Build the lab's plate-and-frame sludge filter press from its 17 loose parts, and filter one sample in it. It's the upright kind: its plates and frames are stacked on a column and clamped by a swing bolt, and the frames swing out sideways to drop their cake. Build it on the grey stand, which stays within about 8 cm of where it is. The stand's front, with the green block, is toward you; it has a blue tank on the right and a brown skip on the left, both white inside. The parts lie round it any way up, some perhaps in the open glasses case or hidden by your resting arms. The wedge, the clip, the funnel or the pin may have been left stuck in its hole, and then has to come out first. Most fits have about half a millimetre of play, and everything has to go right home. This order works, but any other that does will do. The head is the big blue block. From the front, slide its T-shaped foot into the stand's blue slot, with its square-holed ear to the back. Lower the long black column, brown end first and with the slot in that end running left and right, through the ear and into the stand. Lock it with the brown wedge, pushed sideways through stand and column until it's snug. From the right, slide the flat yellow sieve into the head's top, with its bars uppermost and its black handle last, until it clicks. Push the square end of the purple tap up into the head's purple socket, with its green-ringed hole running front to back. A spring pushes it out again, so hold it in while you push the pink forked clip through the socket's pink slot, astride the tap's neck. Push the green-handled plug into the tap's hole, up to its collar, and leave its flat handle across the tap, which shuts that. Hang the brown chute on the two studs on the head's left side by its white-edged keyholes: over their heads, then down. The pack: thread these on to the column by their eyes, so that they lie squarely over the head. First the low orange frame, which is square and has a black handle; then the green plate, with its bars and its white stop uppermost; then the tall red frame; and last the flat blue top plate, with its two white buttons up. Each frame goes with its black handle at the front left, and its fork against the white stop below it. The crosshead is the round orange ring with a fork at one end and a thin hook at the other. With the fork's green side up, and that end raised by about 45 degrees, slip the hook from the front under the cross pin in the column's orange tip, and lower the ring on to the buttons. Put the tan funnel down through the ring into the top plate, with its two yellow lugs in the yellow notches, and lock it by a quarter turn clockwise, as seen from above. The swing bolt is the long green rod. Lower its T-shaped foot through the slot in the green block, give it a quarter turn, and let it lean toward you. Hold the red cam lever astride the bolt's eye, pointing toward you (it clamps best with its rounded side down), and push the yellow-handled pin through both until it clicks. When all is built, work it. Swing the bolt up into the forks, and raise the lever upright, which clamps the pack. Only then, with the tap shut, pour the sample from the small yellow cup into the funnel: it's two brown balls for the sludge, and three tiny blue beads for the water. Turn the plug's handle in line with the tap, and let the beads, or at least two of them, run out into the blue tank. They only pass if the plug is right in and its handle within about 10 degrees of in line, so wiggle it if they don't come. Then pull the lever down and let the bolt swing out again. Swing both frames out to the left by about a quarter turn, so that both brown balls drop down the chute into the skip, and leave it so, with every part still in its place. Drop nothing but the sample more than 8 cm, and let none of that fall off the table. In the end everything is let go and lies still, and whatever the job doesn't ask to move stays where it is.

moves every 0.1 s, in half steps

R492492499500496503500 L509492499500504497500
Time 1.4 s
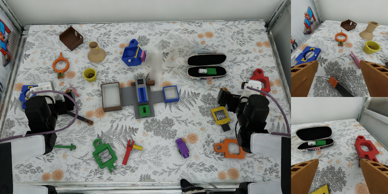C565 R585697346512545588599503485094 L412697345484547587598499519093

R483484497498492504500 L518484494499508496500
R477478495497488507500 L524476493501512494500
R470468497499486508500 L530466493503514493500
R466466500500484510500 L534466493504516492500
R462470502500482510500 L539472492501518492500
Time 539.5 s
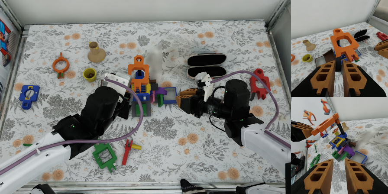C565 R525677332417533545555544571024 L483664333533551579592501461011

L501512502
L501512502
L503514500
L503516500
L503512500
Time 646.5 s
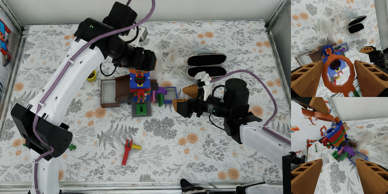C565 R525678333415532543553544572075 L496661352541588522588467466068

L500500497517498500490
L500504497527498500490
L500504497534498503490
L499506498539496506490
L500508497543496506490
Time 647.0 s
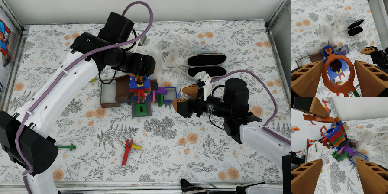C565 R525678333415532543553544572075 L495662351544583534587471461068

L500510497546494506490
L499510498546494506490
L500510500546494506490
L498510501545494505490
L498510501545494505490
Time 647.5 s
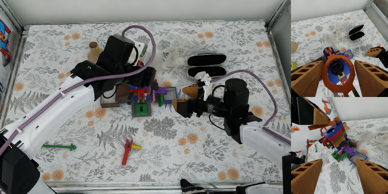C565 R525678333415532543553544572075 L495664350542573554587483455068

L500510503542494504490
L498508501540494504490
L498508501537494503490
L498506501534494503490
L497506502530494501490
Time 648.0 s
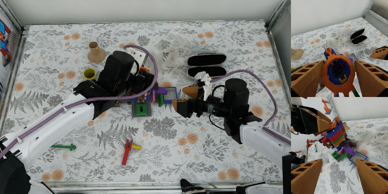C565 R525678333415532543553544572075 L496666350541561568588494452068

L497504502526496501490
L497504502524496500490
L498504501520496500490
L498504501517494500490
L498502501516494498490
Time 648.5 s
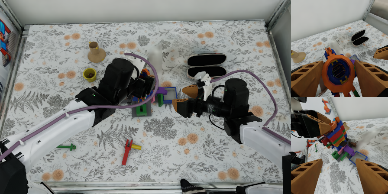C565 R525678333415532543553544572075 L496667350540555573588500452068

L498504501516494498490
L498502501513496498490
L498502501510496497490
L497500500508496497490
L497500500508496497490
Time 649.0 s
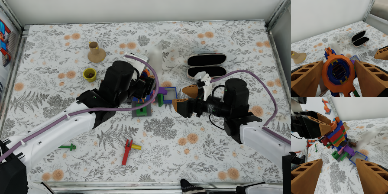C565 R525678333415532543553544572075 L496667350540553574588501452068

R488476484502496499460 L500500500506498498514
R480454468502490496460 L500500500504498499512
R471436457504488495474 L502498499504500499509
R465420451505486494494
R464422450504484492500
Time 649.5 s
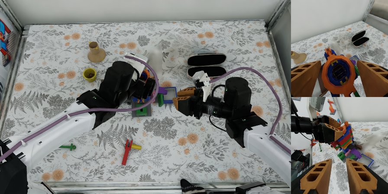C565 R521668327413531538549542577031 L496668350540553575588501452080

R470436450500486490500
R471440449500488490500
R472440447499488488500
R473440448501488487500 L497496500
R474434450502488489500 L497492495
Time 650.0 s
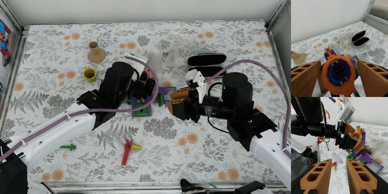C565 R514655318411534530542538582031 L496668350540553575588501452080

R474436447502488489500 L493488490
R476440446502488489500 L492484486
R475436444502488489500 L488476479
R476434446502490489500 L486468473
R477436447502490489500 L485464469
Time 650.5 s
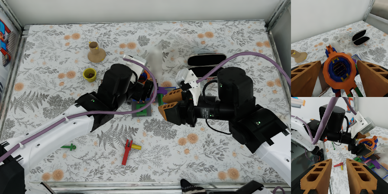C565 R508641309410537522535535587031 L494668348540552575588502452080

R488458462503494490500 L479456464498502501460
R501482477501498492500 L470454458496504505460
R506498488500502493500 L448456451489510515474
R506496491 L430458447483518524494
R504490492 L442468453483518524500
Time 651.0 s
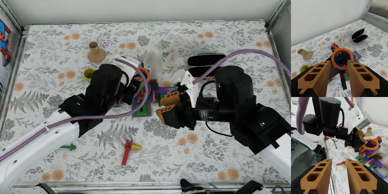C565 R507639306411540520535535587031 L489661343539555574586505450035

R503488493 L436472455480522527500
R503486493 L434480446478528528500
R501486494 L443486447479526525500
R500490497 L437488442479528525500
L435490436478532528500
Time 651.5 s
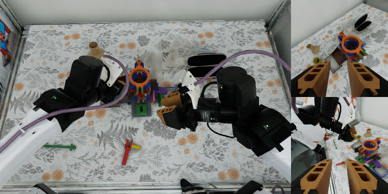C565 R507637305411540521535533588031 L475660338535569564579515440035

L445490441479530522500
L437492439479530525500
L436494435477532526500
L444494439479528522500
L441496434479530522500
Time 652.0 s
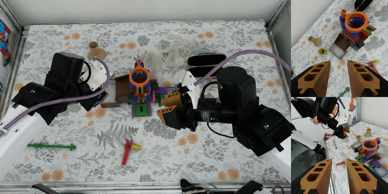C565 R507637305411540521535533588031 L462662332529581551568521429035

L437500429477532523500
L443498435480528520500
L441500434478530521500
L438504431476532522500
L446502435478528518500
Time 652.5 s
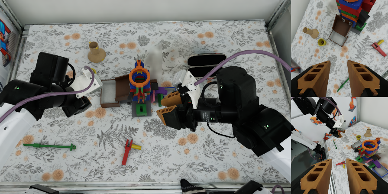C565 R507637305411540521535533588031 L449666326520590539554523419035

L441506431478528521500
L440510430476530522500
L444510432478526521500
L437518429475528523500
L432526426473528527500
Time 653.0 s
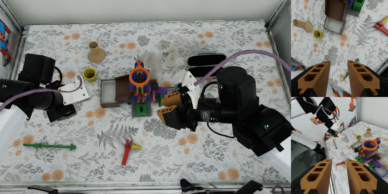C565 R507637305411540521535533588031 L438669321513594530539523411035

L434528424473524527500
L431536421471524528500
L430538420471526528500
L433534423473524527500
L431536424471524528500
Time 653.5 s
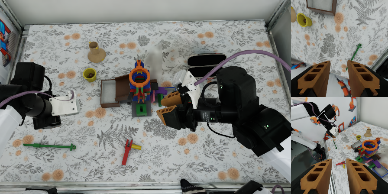C565 R507637305411540521535533588031 L425677315500598520523520405035

L431540424471526528500
L433540427473524527500
L434542432475524527500
L435542441477524526500
L436544445480522527500
